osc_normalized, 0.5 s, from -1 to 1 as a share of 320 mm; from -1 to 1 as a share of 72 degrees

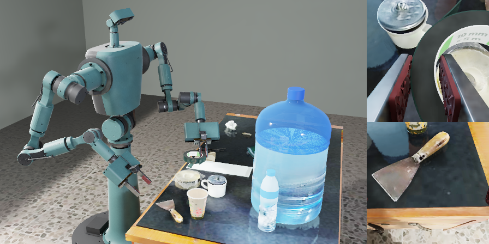R 323 -421 100, 78 0 -63, -2 -100 -3, 86. L 472 -117 128, 30 -64 -71, -90 -44 1, 17. Camera 948 -1674 871, -32 88 -34, 94 34 0

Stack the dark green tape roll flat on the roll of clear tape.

[0.000, 0.000, 0.000, 0.000, 0.000, 0.000, -1.00, -0.046, -0.046, 0.000, 0.007, -0.005, -0.043, 1.00]
